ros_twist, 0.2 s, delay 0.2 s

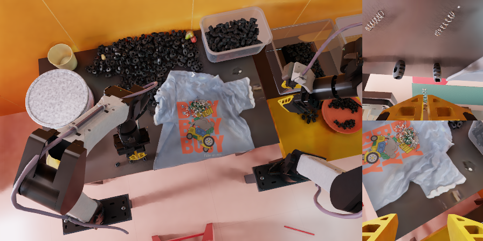R 214 -302 184, 30 55 -78, 87 -49 -1, 46. L 149 150 50, -47 -1 -88, 9 -100 -4, 3. Camera 19 37 834, 26 -6 -96, -20 -98 0

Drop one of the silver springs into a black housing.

right_twist: {linear: {x: 0.000, y: 0.000, z: 0.000}, angular: {x: 0.00, y: 0.00, z: 0.00}}
right_gripper: {position: 0.046}
left_twist: {linear: {x: -0.002, y: -0.005, z: -0.008}, angular: {x: 0.00, y: 0.29, z: -0.16}}
left_gripper: {position: 0.000}
